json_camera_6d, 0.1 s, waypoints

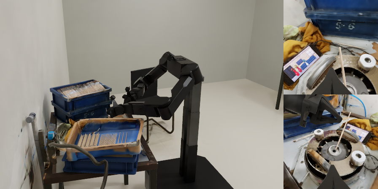R -132 84 2055, -51 58 -64, -84 -17 51, 0. L -233 127 1940, -75 23 62, 59 -21 78, 0. Base. Camera 942, 0 -94 -34
{"right": {"position": [-0.132, 0.084, 2.055], "rotation": [-0.189, -0.794, -0.577, -0.841, -0.172, 0.513], "gripper": 0.000}, "left": {"position": [-0.233, 0.127, 1.940], "rotation": [-0.309, -0.951, -0.022, 0.588, -0.209, 0.782], "gripper": 0.000}, "base": [0.000, 0.000, 0.000]}

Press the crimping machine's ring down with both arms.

{"right": {"position": [-0.132, 0.109, 2.035], "rotation": [-0.202, -0.776, -0.597, -0.840, -0.177, 0.513], "gripper": 0.000}, "left": {"position": [-0.248, 0.142, 1.935], "rotation": [-0.377, -0.914, 0.146, 0.702, -0.179, 0.690], "gripper": 0.000}, "base": [0.000, 0.000, 0.000]}
